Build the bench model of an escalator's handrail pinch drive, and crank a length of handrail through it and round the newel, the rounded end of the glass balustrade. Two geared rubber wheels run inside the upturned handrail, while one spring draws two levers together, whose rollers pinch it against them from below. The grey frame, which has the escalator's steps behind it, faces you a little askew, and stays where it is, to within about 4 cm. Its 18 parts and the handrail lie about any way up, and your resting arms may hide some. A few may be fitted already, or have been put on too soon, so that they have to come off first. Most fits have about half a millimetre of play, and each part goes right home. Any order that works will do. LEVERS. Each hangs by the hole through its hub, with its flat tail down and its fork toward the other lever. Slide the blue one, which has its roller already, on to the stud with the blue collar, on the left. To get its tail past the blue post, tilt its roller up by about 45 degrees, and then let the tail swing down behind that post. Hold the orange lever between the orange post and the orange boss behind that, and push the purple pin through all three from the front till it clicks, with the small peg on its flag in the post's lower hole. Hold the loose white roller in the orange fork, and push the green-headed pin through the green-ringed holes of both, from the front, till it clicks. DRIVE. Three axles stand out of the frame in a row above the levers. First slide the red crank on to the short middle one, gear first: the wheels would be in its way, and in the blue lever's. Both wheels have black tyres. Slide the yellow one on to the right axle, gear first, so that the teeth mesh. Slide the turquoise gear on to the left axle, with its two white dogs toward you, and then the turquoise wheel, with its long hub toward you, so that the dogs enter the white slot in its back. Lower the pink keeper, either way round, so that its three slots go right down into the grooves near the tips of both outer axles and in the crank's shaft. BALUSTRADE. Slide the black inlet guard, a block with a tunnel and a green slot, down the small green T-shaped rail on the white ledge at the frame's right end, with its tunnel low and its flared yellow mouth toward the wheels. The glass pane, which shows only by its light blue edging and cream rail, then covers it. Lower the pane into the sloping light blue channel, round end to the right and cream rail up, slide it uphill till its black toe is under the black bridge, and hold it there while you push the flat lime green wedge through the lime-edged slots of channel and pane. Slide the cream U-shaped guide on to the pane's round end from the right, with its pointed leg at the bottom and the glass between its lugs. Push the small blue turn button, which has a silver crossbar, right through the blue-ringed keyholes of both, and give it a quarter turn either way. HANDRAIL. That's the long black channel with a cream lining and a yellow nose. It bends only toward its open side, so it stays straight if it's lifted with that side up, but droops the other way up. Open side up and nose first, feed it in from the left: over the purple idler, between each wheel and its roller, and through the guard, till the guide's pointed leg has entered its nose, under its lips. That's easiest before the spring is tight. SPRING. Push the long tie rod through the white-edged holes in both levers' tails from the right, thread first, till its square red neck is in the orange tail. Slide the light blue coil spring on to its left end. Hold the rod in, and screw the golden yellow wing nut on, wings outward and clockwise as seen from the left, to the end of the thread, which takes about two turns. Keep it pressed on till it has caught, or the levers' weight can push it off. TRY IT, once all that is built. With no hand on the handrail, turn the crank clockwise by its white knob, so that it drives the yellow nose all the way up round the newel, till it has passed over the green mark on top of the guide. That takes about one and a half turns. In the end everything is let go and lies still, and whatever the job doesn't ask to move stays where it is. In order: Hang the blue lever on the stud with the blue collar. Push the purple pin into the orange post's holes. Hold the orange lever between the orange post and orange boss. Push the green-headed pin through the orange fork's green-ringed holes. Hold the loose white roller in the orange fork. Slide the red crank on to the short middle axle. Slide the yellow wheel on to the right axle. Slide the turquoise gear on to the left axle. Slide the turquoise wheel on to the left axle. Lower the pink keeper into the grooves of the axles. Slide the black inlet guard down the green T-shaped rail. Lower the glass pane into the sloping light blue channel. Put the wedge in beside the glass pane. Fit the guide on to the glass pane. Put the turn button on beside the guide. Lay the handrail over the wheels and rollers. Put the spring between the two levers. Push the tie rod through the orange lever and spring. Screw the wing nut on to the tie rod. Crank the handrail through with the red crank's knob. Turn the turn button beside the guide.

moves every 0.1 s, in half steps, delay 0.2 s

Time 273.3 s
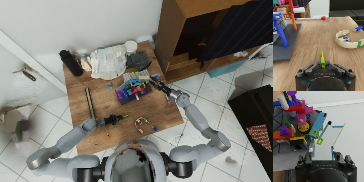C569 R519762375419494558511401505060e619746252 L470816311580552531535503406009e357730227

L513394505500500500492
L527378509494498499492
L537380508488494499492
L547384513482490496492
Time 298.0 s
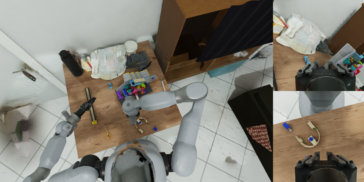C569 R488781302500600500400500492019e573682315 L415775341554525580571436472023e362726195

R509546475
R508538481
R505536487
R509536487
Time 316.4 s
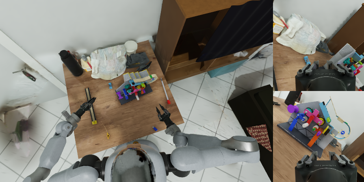C569 R536783326459528587564442550034e635705244 L415775341554525580571436472023e362726195

R503528454483502506500
R503528454483502506500
R500532444479500510500
R503542432475500511500
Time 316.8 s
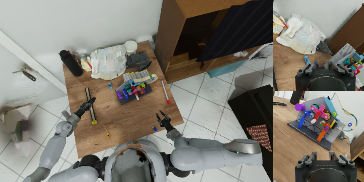C569 R536789316457537583568452556034e635703241 L415775341554525580571436472023e362726195

R504524458485500506500
R502524458485500506500
R502530444479500512500
R505536438477500512500
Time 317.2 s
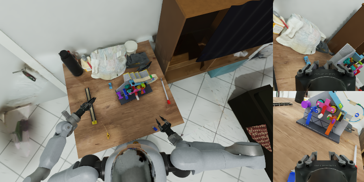C569 R536796305454544577570466562034e636700237 L415775341554525580571436472023e362726195

R509534439476502514500
R506534440476502514500
R508532445479500512500
R507518469487500507500
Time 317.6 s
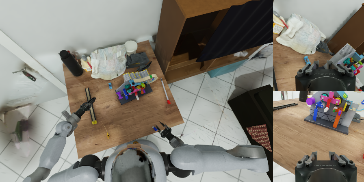C569 R536801294449551570573482566034e636698235 L415775341554525580571436472023e362726195

R509516475492502503500
R503514474492500503500
R503518470492500503500
R504512478494500503500e499500508
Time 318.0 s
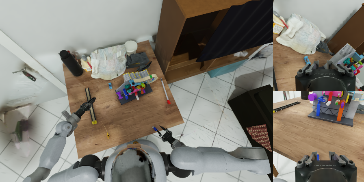C569 R537805287447554565574492567034e636696233 L415775341554525580571436472023e362726195

R504512480494500503500
R502510484
R501510486496500502500
R501508488
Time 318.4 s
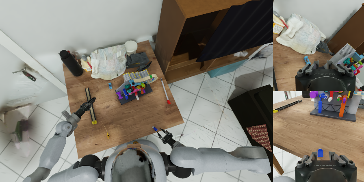C569 R537807283445555563574497567034e636696234 L415775341554525580571436472023e362726195

R501506486496500502500
R501508486
R501506490
R500504496
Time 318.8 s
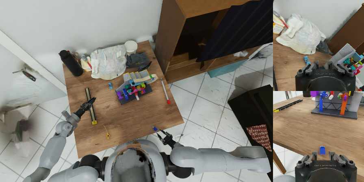C569 R537808281445556562574499567034e636696234 L415775341554525580571436472023e362726195

R500500498
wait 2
R493510511498500502500
R486518521
R481518526
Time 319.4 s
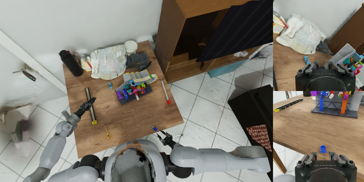C569 R537809280445557561574500567034e636697235 L415775341554525580571436472023e362726195

R490510517
R492508515
R493510513
R490508515
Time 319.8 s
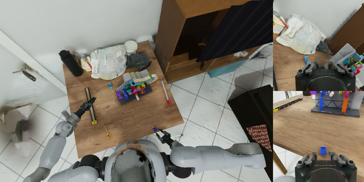C569 R534812284444557561574501567034e636702239 L415775341554525580571436472023e362726195

R493508511
R493508511
R495506508
R495504510
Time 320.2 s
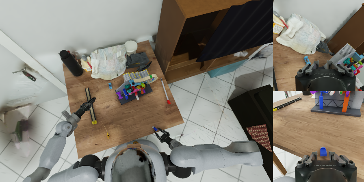C569 R532814285444557561574501567034e635704241 L415775341554525580571436472023e362726195

R495506510
R495504510
R499502506500500500466
R502500504500500500466
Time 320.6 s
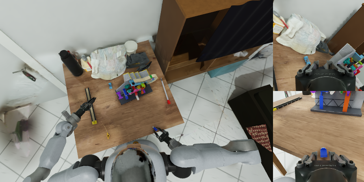C569 R531815287444557561574501567034e635706242 L415775341554525580571436472023e362726195

R500500504500500500477
R502500502500500498482
R502500502500500498482
R500500502500500500482
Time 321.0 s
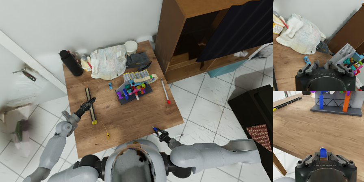C569 R531815287444557560574501567019e635706243 L415775341554525580571436472023e362726195

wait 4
R500486500
R500470500
R498454536512498499490
R495446570522496498490
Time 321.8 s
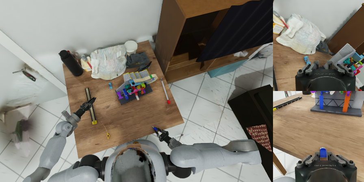C569 R531814287444557560574501568019e635705242 L415775341554525580571436472023e362726195

R497456582526496499490
R500468574524496499490
R502478573522498498490
R503484551516498500490
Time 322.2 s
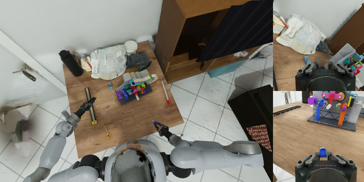C569 R531805299443549566572491569019e635703240 L415775341554525580571436472023e362726195

R501484550514500501490
R502480561514502501490
R502472573516502502490
R503482549510502501490
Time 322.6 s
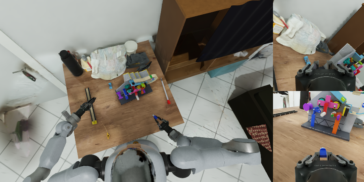C569 R531801313443540572572482567019e635705243 L415775341554525580571436472023e362726195

R501482548508502503490
R500476558508504505490
R502468573512506505490
R499478546508504503490
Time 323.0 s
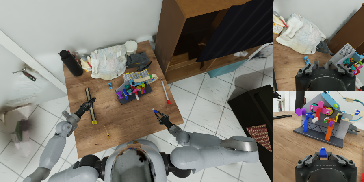C569 R532797324444534575574479564019e635707246 L415775341554525580571436472023e362726195

R501478546506504505490
R502474559503506506490
R503466571505508507490
R499476546506506505490
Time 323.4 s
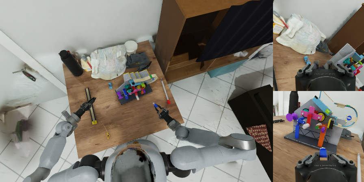C569 R532793333445530578576479561019e634708248 L415775341554525580571436472023e362726195

R499476544501506506490e498514504
R502470557499510510490e497514506
R501460568501512512490
R498476542499508508490
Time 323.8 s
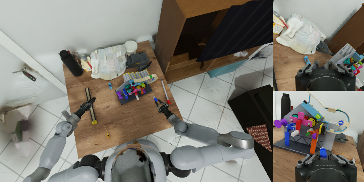C569 R533787344449526582581482557019e633710250 L415775341554525580571436472023e362726195

R498462558497512512490
R501448583492520519490
R488422597494520519490
R484422593494516515490
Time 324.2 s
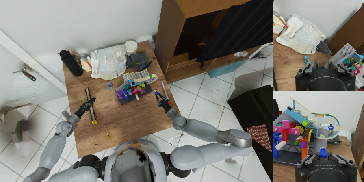C569 R534781356455525586587491549019e632712253 L415775341554525580571436472024e362726195

R484444555499506510490
R494476519
hold
hold
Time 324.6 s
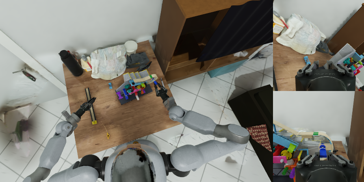C569 R531769370460524589591501541019e630713259 L415775341554525580571436472024e362726195

hold
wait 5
R500500502500500498490
R498500504
R497498506
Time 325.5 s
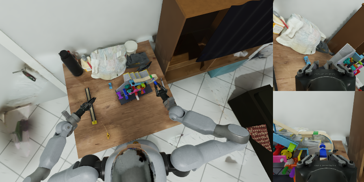C569 R531770370460524588591501541019e630713259 L415775341554525580571436472024e362726195

R495498508
R497498510
R497496512
R497496512
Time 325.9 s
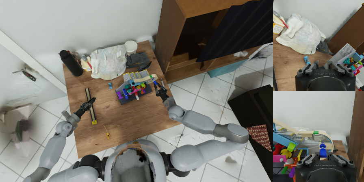C569 R531770371460525588591501541019e630714260 L415775341554525580571436472024e362726195

R495496510
R495496510
R495496510
R495496510
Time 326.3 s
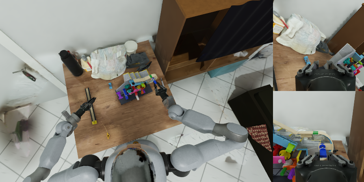C569 R531770372460525588591501541019e630714261 L415775341554525580571436472024e362726195

R495496510
R495496508
R495496508
R495496508
R495496508
R495496508
R495496508
R495496508
R495496508
R495496508
R495494508
R495494508
R497496506
R500498502
R500498498
R503498494
R500496496
R498494498500500496490
R496494502
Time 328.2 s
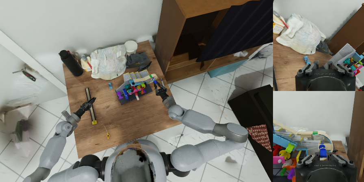C569 R531770372460524589591500541019e630714261 L415775341554525580571436472024e362726195

R493492507
R493496509
R495496512
R497498512
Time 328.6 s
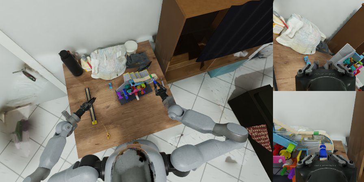C569 R530770372461525588591499541019e630714261 L415775341554525580571436472024e362726195

R497498510
R497498506
R498498504
hold
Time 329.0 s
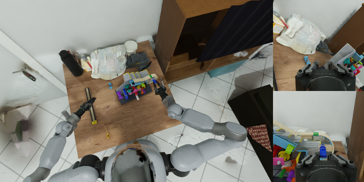C569 R530770374461525589591499541019e629715263 L415775341554525580571436472024e362726195

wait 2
R497498506
R497498508
R495498510
R495498510
R495498510
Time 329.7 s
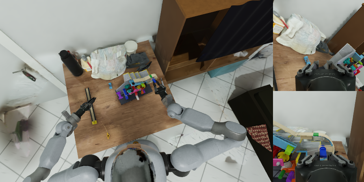C569 R529770375461525589591499541019e629715264 L415775341554525580571436472024e362726195

R497498510
R497498506
hold
hold
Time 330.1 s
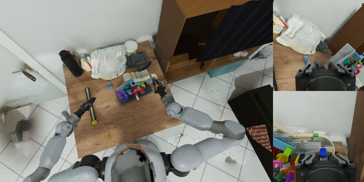C569 R529770377461525589591499541019e628716265 L415775341554525580571436472024e362726195

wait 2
R498498502494500515490
R498498502487500531490
R500498502484500535490
R500498500486500535490
R500500500486500535490
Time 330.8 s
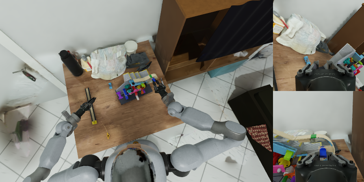C569 R529770377458525587591515540019e629715264 L415775341554525580571436472024e362726195

R500500500486500535490
R500500500486500535490
R500500500486498535490
R500500500484498535490
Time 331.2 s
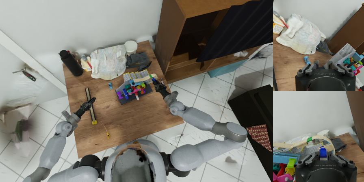C569 R529770377452523585583542536019e629716262 L415775341554525580571436472024e362726195

R500500500484500535490
R500500500486500535490
R500500498486500535490
R500500498484500535490
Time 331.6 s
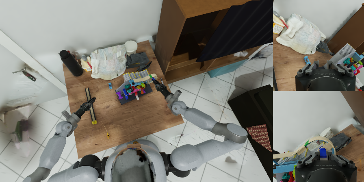C569 R528770377446519582569566531019e630716260 L415775341554525580571436472024e362726195

R500500498484500535490
R500500500486500535490e497522492
R500502498486500535490e497524492
R500502498484500537490
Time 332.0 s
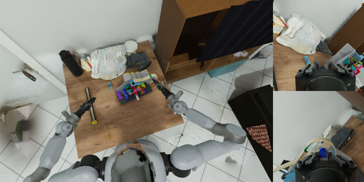C569 R528770377442513580550584522019e629718260 L415775341554525580571436472024e362726195

R500502498484500537490
R500500498486500535490
R500502498486500535490
R500502498484500535490
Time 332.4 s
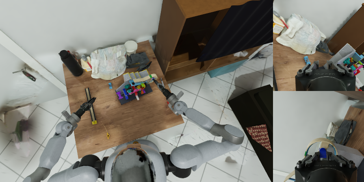C569 R528770376439506579525596512019e628722259 L415775341554525580571436472024e362726195

R500502498484500535490
R500500498492500519490
Re499512494
Re499508494
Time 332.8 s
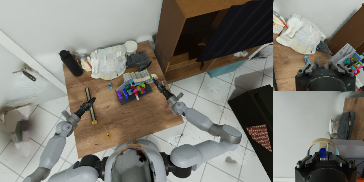C569 R528770376438500579502600502019e628725259 L415775341554525580571436472024e362726195

hold
hold
hold
R498500498500500500515 L498504500504508515528
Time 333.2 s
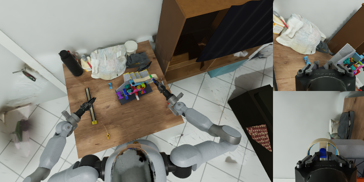C569 R528770376439500579501600501019e627726258 L415775341554525580571436472024e361725195

R498500498500500500515 L496508498507516527528
R507500491500500500513 L490508501509518533520
R518500482500500500505 L488510501511518533505
R534502463 L490508501509518529500
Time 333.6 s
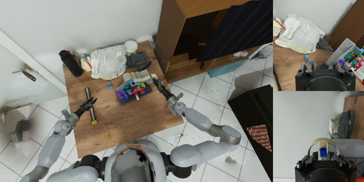C569 R528770376438499579501600502030e628726258 L415776340556529577576446464049e360723197

R542504446 L490510499507516527500
R535508453e517476458 L492506501506512521500
R531510451499498494500e516474460 L492506499506512517500e488472519
R536508444501494492500 L492508501506514521500e488470521
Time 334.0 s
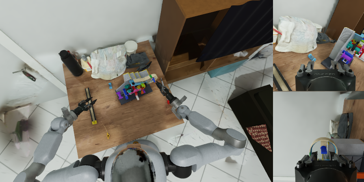C569 R535770367438499579501600502033e631720251 L413778340559537572581466451051e357717202

R541512440499494490500 L490510501506514521500
R539514440499492486500 L492508501506514521500
R535514435500490482500 L490510499506514521500
R539514438498490480500 L492506501506514521500
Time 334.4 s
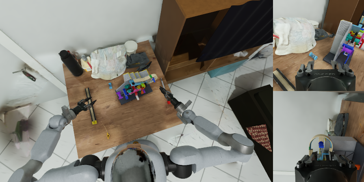C569 R541771358435502576507600503033e634713245 L412780340560542568579479443051e355713205

R539512438498490482500 L490510501506514521500
R541508438500492482500 L490508501508516521500
R539512440500492482500 L490510501506516519500
R541510440498494478500 L490510501506516519500e493474525
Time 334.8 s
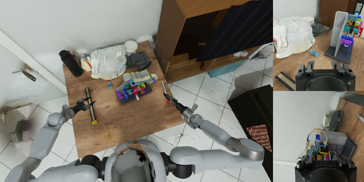C569 R548773345431511571520598504033e636701238 L411782340560548563575493434051e354710208

R547510441497496475500 L488512501506516521500
R542508446498496478500 L490510501506516519500
R523506470499498488500 L488510501506520521500
R507504491 L486514501507524527500
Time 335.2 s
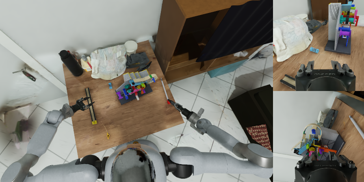C569 R556774334430522568534594505033e635689232 L409784340560554559566506426051e353706213

L484516502509524529500
L486514502507526527500
L484516500505528525500
L482516502507528527500
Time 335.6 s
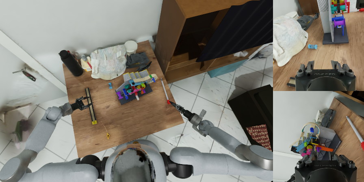C569 R558775331430525567537593505033e635686230 L406787340559562551550522416051e352702219

L482520500505526527500
L486518499503528525500
L486518501503530525500
L482518500503528525500
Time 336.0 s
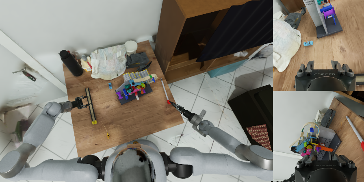C569 R558775331430525567537593505033e635686230 L403790340556572542524534409051e352696227

L484518498503528525500e503490530
L484518498503530525500e505492531
L488512503504532523500
L487512505504532523500
